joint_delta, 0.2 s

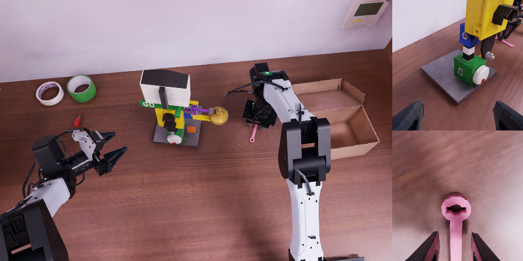R joints 2 139 116 -66 0 26, 473 -231 20, 1 0 -100, -41 -91 -1, 28. L joints 16 99 45 15 67 37, 390 206 148, 56 -80 -23, -82 -57 0, 58. Camera -1 1 919, 47 -3 -88, -9 -100 -2

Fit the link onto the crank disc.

R502509499501498499501 L500500500500500500501
